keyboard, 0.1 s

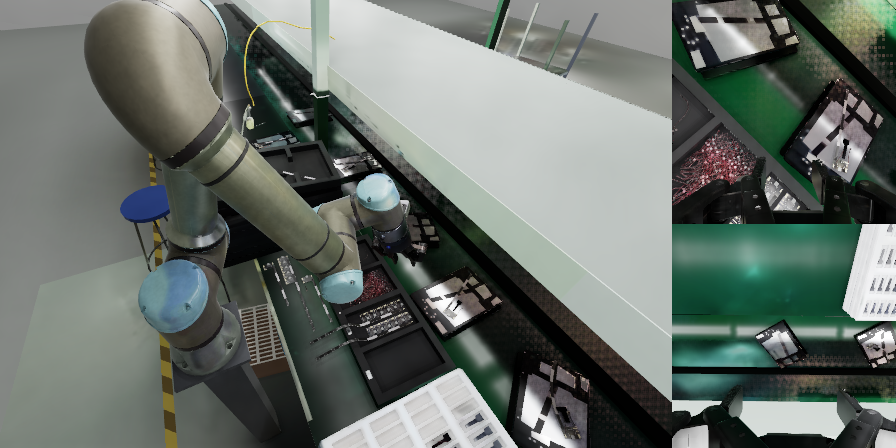R 404 284 -345, 44 88 19, -40 0 92, 88. L 183 664 509, 36 92 17, 88 -27 -40, 46. Camera 830, 0 72 70, 100 0 0

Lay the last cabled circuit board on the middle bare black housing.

L> a21 r13 w16 k3 q6 x1
